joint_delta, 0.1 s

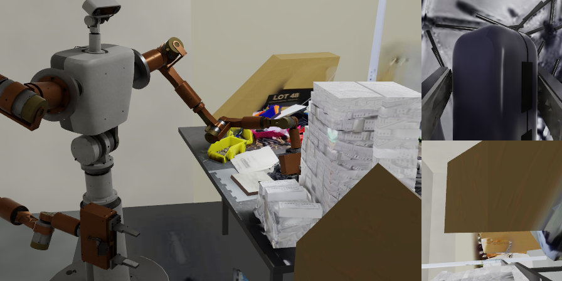R joints 72 -101 -65 -114 74 13 27, 492 -475 231, 100 -3 -8, -8 0 -100, 84. L joints 47 81 -91 -65 -28 83 31, 709 466 27, 26 -23 -94, -67 -74 -1, 43. Base. Camera 1064 -1281 876, -38 86 -34, 91 41 0

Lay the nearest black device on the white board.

L500500500488500508500457 B500500500
